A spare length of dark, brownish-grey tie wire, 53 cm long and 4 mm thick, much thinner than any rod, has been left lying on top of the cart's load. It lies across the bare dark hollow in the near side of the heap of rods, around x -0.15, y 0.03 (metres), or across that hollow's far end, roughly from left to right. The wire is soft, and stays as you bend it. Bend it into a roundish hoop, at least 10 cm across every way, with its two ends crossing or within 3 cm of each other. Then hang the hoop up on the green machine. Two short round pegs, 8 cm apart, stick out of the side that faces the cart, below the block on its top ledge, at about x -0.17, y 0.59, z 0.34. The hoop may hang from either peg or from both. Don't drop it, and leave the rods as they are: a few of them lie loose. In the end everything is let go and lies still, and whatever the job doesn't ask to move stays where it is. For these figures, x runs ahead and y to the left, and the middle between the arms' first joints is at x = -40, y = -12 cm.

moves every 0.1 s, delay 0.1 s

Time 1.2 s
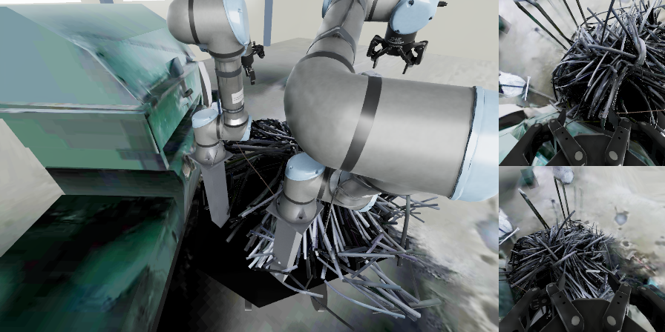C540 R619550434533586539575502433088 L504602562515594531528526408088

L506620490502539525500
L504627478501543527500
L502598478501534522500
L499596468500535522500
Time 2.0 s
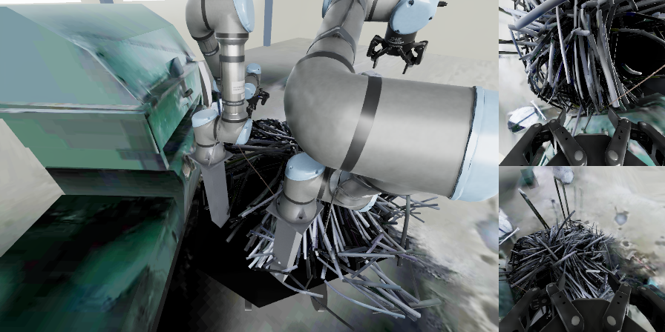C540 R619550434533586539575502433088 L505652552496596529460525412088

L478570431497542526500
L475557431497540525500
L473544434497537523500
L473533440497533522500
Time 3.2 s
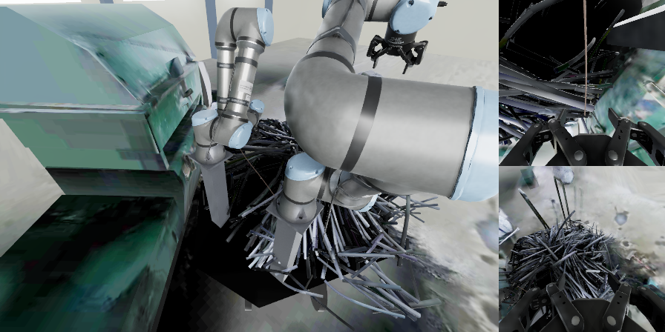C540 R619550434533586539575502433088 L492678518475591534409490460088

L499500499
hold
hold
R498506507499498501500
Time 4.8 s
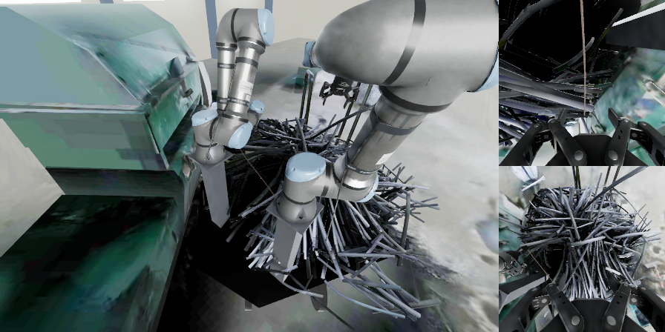C540 R594602471500597523597506476088 L491678518475591534409489461088

R410627508483467513500
R430597501487475510500
R411619484484469513500
R432590483487476510500
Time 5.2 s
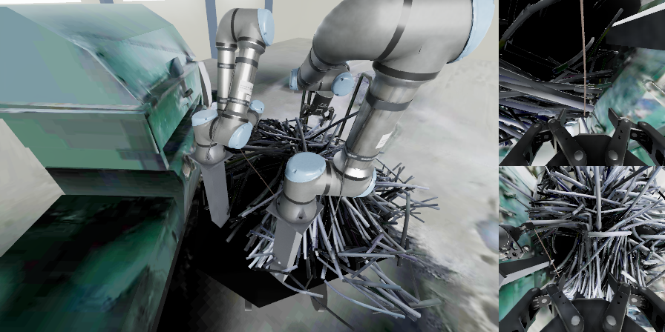C540 R575629475486599509599514499088 L491678518475591534409490461088

R418607464484471513500
R438580468488478510500
R430590449485474512500
R429591434484472513500
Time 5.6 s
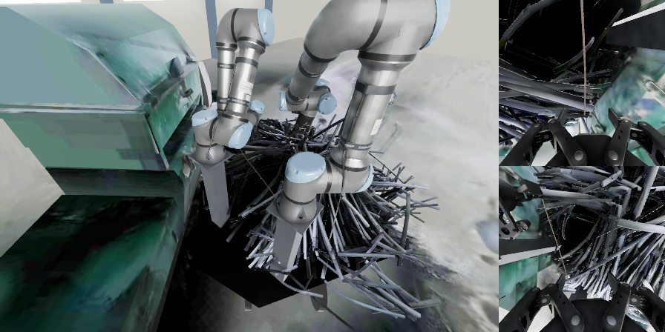C540 R557653469477597494595524518088 L491678518475591534409490461088

R443571443487477511500
R447567436486478511500
R457554439488481510500
R466542447490485508500
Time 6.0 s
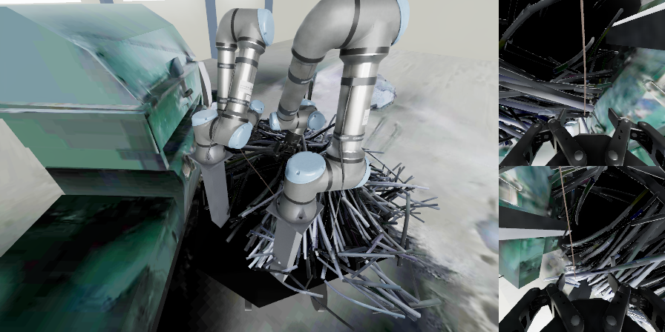C540 R543672455470593477587536533088 L491678518475591534409490461088

R477529462493489506500
R487517476496493504500
R493509487498496502500
R497504493
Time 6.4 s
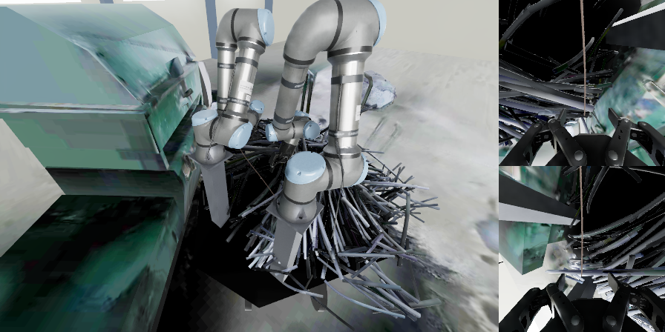C540 R536680445468589468581543539088 L491678518475591534409490461088

R498502497
R499501498
hold
hold
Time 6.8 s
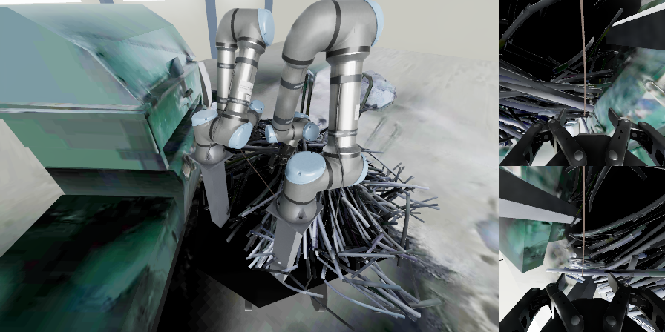C540 R536680444468589467580544540088 L491678518475591534409490461088

hold
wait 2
R497505500499501500460 L498506502500500500460
R495509499499502499460 L496511505500500500460
R493511498498502499460 L496513506500500500460
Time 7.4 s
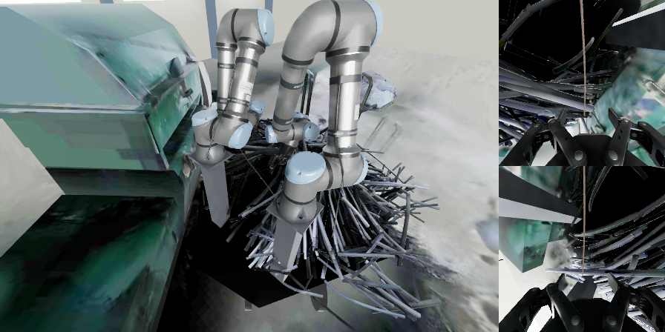C540 R535681443468589467580544540088 L491678518475591534409489461088

R492514497 L495516508
R491516496498502499460 L495517509501500500460
R490516496498502499469 L495518509501500500466
R490517496498502499482 L494519510501501500481
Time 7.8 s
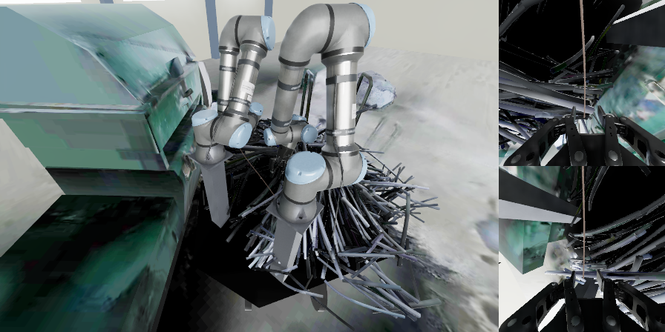C540 R534684443468589466581544538048 L490682519475591534409489461049

R490518495498502499482 L494520510501501500483
R490518495498501499492 L494520510501501500486
R492514496 L495516508501500500494
R493514496 L495515507
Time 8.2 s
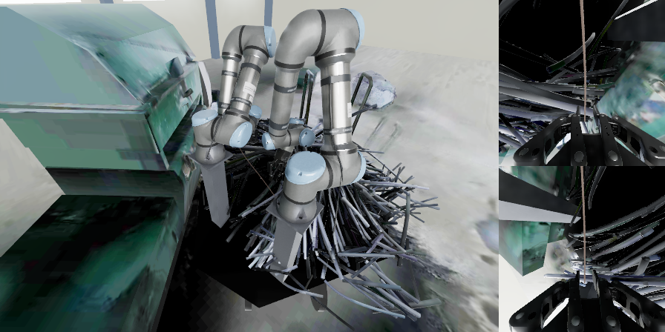C540 R531688442469588465582544536030 L488687522475590535409489461031

R494513496 L496514507
R494513495 L496515507
R494513495 L496515507
R495512496 L496514506
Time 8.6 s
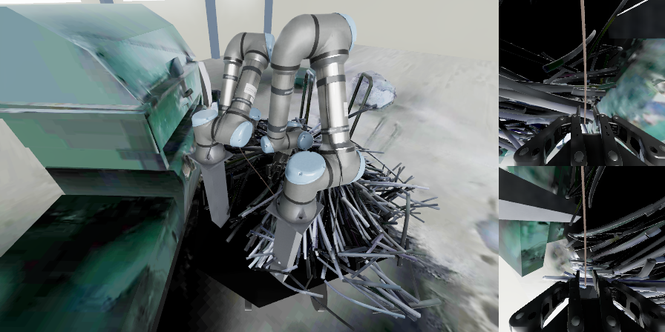C540 R530691441469588464582544536030 L487690523474590535409489461031

R495511496 L497513506
R496510496 L497511505
R496510496 L498510505
R497509497 L498509505
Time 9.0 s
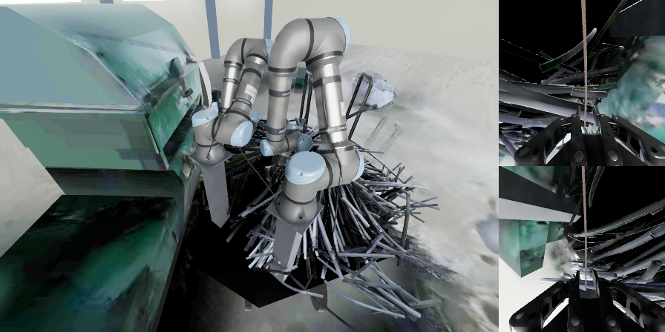C540 R528694440469588464582544536030 L486693524474590535409489461031

R497508497 L498509504
R498507497 L498508504
R498506497 L498507504
R498506497 L499507503
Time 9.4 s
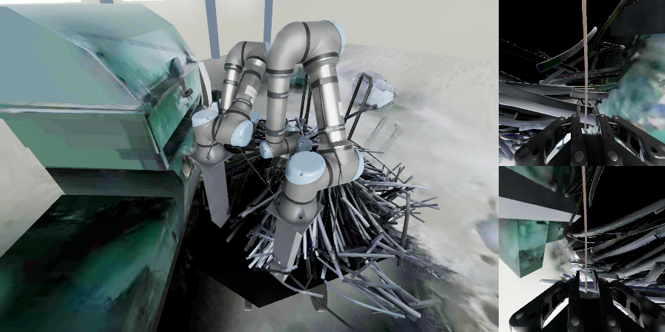C540 R528696439469588464582544536030 L486696525474590535409489461031

R498505498 L499506503
R498505498 L499505503
R498504499 L499505502
R499504499 L499504502
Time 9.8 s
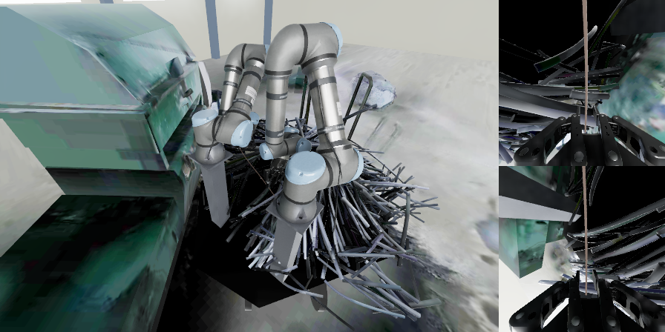C540 R527697438469588464582544536030 L485697526474590535409489461031

R499503499 L499504502
R499503499 L499504502
R499503498 L499504502
R499503498 L500504502
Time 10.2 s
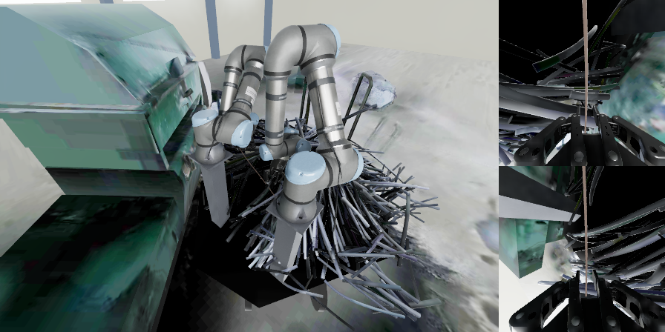C540 R527698438469588464582544536030 L485698526474590535409489461031

R499504498 L500504502
R499504498 L500504502
R499504499 L499504503
R499503499 L499504503
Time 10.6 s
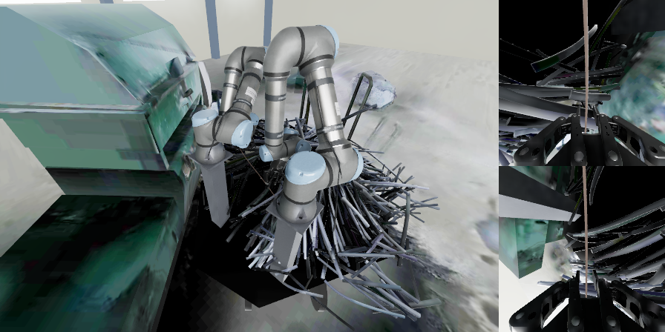C540 R527699438469588464582544536030 L485699526474590535409489461031

R499503499 L499503502
R499502499 L500502502
hold
hold
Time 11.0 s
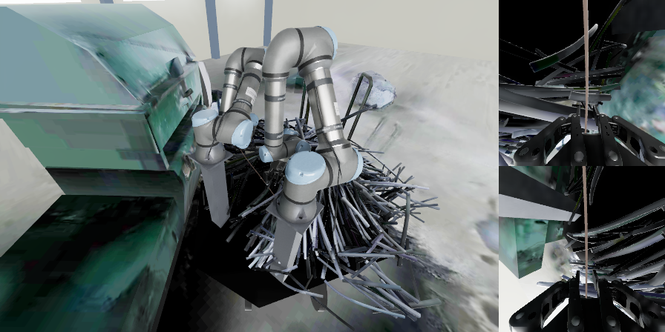C540 R526700438469588464582544536030 L485700527474590535409489461031

hold
hold
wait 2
R500500500500501500470 L500500500500501500470
R500499500500501500470 L500500500500501500470
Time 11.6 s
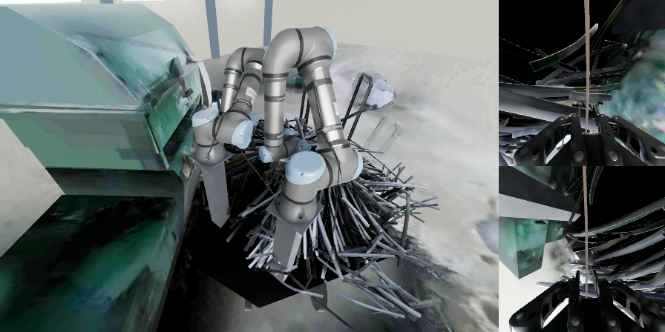C540 R526700437469588464582544536030 L485700527475590535409490461031

R500499500500501500470 L500499500500500500470
hold
R500499501500500500482 L499499499500500500478
L499498499500500500493
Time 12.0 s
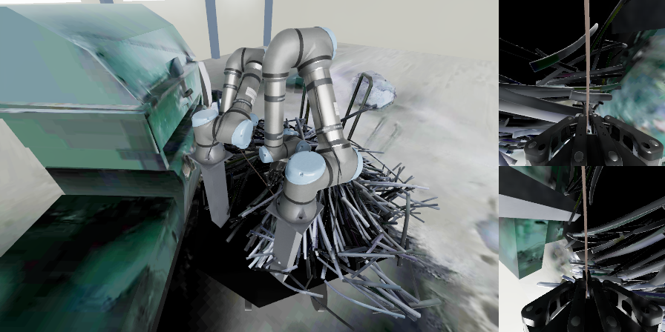C540 R526700437469588464583544535005 L485700527475590535408490461006

R500499501
R500499501
R499495500500501500496 L503495501500498500500
R498492500500503500496 L507492503500496500496
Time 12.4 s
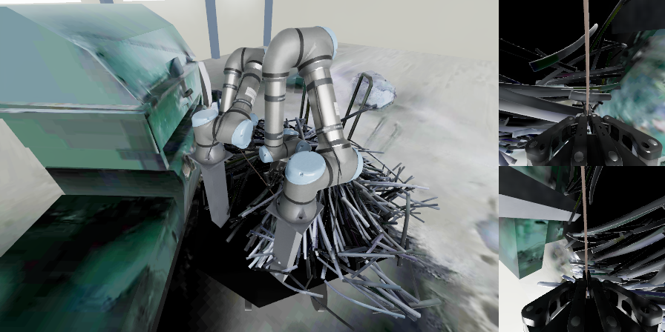C540 R526699437469588464583544535004 L484699527475590536408490461005

R496485499500506500496 L513485504499492500496
R494479498500509500496 L518479506499488500496
R492475497500512501496 L525474508499483500496
R491472497501515501496 L531470509499478500496
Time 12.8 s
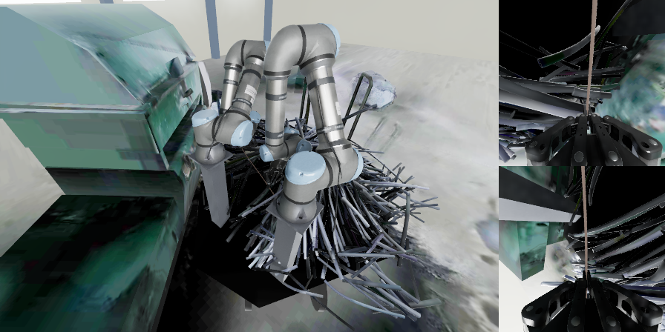C540 R526696437467588466584544532004 L487696528473590534411490456005

R491470498501518501496 L536468509499474500496
R490470499501521501496 L540467508499471500496
R491470501501522501496 L541466506499469500496
R492470503501523501496 L542466505499468500496
